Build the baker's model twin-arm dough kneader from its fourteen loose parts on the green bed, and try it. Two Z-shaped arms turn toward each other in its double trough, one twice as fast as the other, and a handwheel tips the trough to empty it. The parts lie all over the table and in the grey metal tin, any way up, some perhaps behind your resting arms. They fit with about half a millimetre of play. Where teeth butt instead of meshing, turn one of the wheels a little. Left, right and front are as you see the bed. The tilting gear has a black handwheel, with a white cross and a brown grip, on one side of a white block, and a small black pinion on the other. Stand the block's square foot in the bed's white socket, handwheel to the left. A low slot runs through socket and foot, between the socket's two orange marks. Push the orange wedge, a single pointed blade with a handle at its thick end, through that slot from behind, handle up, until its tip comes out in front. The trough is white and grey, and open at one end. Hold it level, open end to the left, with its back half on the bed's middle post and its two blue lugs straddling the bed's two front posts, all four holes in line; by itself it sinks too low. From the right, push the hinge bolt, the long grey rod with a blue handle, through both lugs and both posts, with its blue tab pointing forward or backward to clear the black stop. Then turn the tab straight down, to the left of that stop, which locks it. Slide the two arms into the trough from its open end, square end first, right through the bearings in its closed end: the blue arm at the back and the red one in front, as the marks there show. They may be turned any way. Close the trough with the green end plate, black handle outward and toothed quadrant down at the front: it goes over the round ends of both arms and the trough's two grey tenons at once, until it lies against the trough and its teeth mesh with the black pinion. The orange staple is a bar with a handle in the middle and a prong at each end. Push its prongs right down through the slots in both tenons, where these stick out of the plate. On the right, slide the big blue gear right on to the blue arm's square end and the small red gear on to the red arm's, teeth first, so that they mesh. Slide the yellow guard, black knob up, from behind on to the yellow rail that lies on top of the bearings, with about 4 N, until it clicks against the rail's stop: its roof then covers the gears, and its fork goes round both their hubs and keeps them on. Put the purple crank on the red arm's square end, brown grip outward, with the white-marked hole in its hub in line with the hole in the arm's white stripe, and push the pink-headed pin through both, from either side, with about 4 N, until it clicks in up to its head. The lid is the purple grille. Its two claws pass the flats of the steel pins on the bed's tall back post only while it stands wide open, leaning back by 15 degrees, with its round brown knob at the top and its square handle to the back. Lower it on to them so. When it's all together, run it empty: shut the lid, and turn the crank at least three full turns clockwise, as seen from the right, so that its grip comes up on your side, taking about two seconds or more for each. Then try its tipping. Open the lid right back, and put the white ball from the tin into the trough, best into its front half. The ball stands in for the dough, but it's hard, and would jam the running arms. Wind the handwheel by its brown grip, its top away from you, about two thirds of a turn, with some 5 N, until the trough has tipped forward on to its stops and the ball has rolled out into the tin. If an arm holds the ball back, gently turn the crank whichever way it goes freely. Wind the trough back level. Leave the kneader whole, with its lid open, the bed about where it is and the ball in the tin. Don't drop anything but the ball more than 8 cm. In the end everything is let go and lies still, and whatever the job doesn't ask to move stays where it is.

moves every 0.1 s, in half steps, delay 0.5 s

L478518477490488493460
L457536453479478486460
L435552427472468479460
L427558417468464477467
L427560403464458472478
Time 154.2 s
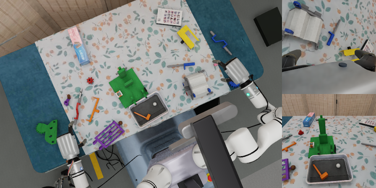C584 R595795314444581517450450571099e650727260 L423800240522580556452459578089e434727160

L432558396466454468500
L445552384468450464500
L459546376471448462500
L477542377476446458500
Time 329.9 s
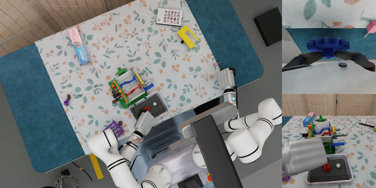C584 R616832319547582533452492587019e638756261 L499817253482593531563487577047e460742229

R368486527483492540490 L394476410517450472500e463496338
R366482518483490540490 L391474409518448474500e471472332
R367480510482490539490 L390476408515448476500
R366482501479490538490 L393476411515448476500
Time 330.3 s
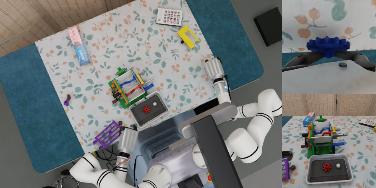C584 R591829328516595527451484586019e634751270 L480809236491593537528467590047e443752202

R364484495479490538490 L390474410516448478500e516454378
R365486487478490537490 L388480412516448478500e522456396
R367488480475490536490 L387486413515448476500
R368486472474488535490 L389506429513448478500
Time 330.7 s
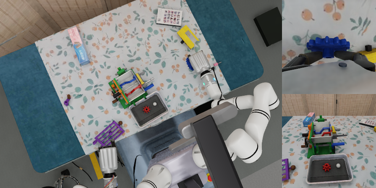C584 R561826332483598512451481585019e627750276 L456804216497589546481454587047e438749169

R370484468472488533490 L393522445512450479500e521482454
R381482465476488531490 L412536466510458480500e521490462
R389480463476490528490 L422540476508464484500
R436488478486494515490 L457526490506480491500
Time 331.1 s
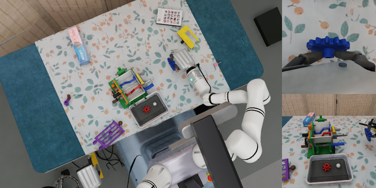C584 R537823329459591496451482585019e620751280 L437800201497584555447452570047e441743152

R477496492496498505490 L486512495500494497500
R501502504
Re496494505
Re496492505
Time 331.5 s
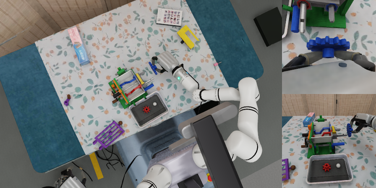C584 R512819322441577476448486584019e612754282 L417807193491579560422457545047e444741145

hold
hold
hold
hold
